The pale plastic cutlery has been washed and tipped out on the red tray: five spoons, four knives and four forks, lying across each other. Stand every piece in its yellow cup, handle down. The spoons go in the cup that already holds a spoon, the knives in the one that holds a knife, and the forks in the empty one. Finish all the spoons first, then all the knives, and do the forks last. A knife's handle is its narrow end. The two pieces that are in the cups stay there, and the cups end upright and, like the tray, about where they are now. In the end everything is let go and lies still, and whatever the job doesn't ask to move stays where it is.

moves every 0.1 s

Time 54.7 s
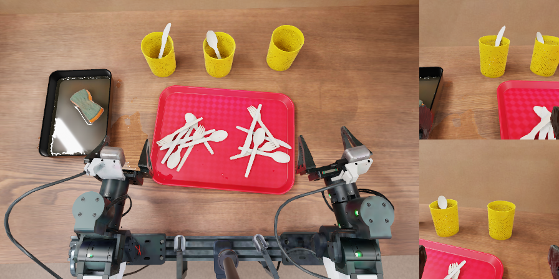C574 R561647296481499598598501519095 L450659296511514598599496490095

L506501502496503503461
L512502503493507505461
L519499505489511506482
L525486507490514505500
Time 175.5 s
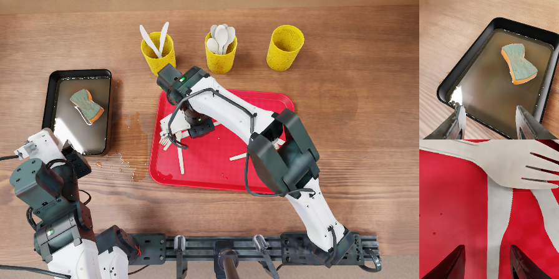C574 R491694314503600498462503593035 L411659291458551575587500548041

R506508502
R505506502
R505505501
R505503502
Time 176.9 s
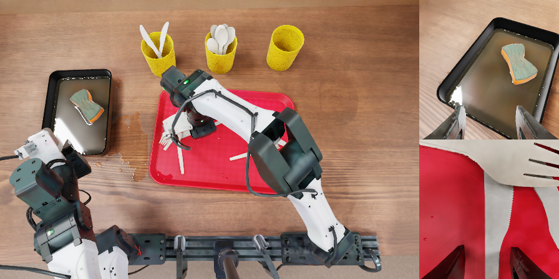C574 R492697315501600499463501593023 L411659291458551575587500548041

R502503499500501499465
R502503497499501499489
R501502497499500499492
R500502497499500499492
R500502498500500499492
R499502499503500493492
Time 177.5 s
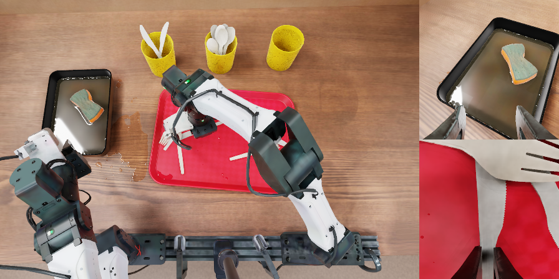C574 R492697315502600500463501593009 L411659291458551575587500548041

R499501498505500485492
R499501500508501480492
R494503505512500478492
R495507505512500477492
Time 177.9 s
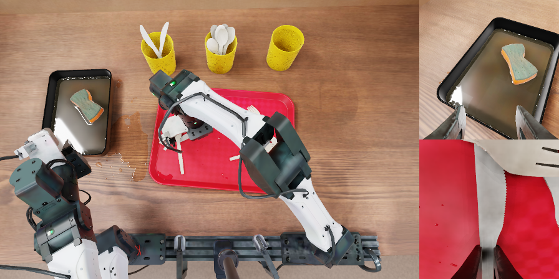C574 R493694314517598503464503593009 L411659291458551575587500548041

R495511506513500476492
R494513509510501483492
R493514512507501490492
R495510513504501495492
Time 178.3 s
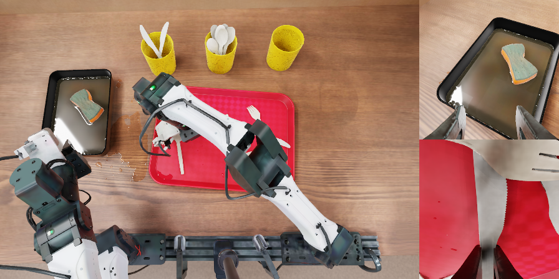C574 R492692315535593511463503593010 L411659291458551575587500548041

R496505515503501498492
R504501513504501497492
R511500512504501495492
R522499513504501495492
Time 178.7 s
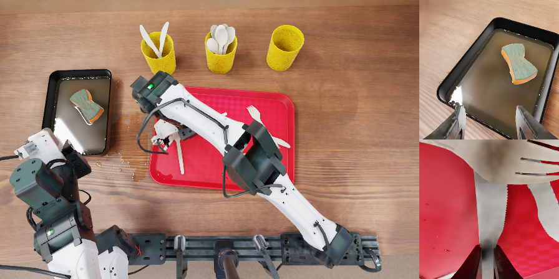C574 R492692316536592511463503593010 L411659291458551575587500548041

R532498514504501495492
R536493515503500497491
R532485515503499499491
R519483512503498501491
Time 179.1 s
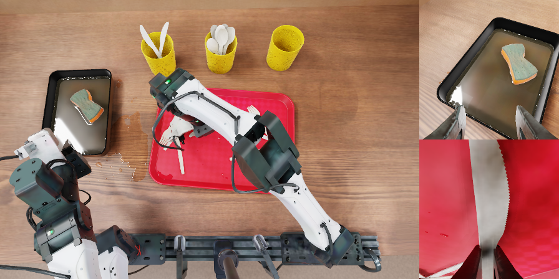C574 R503693318541591509466506594010 L411659291458551575587500548041

R509473509502497505492
R503464507501497510492
R498458506501498513492
R495457506500498514492
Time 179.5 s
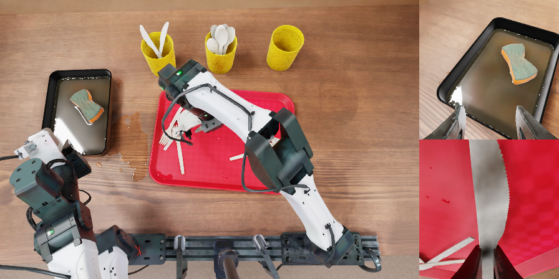C574 R507687319537592509465504594010 L411659291458551575587500548041

R492469504500498511492
R491479502500498508492
R490482504502498507492
R491482504503499506492
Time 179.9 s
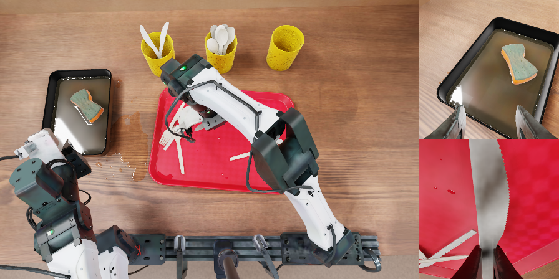C574 R507685319534594507465505593010 L411659291458551575587500548041

R491482505503499506492
R491482505503499506492
R492483505503499506492
R495486503502499504492
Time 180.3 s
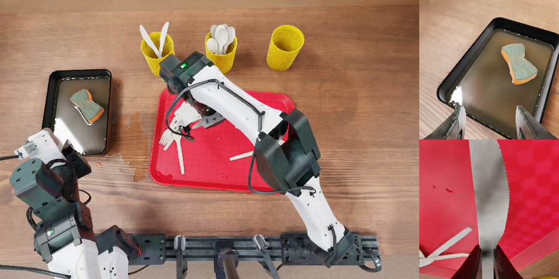C574 R505682320530595509464502593010 L411659291458551575587500548041

R497492502
hold
R501502500
R501503500
R501503500
R501503500
R501503500
R501503500
R501503500
R501503500
R501502499
R500498499499503503492
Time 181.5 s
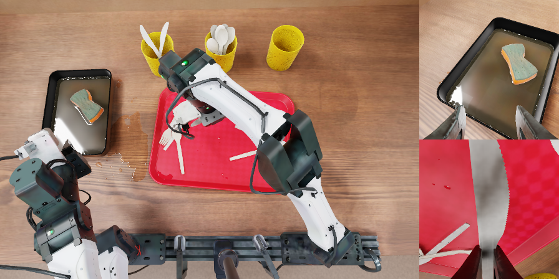C574 R505680320528595510464501593010 L411659291458551575587500548041

R500494499497506506492
R500487498496511511492
R498479499496515515492
R494472499497517519492
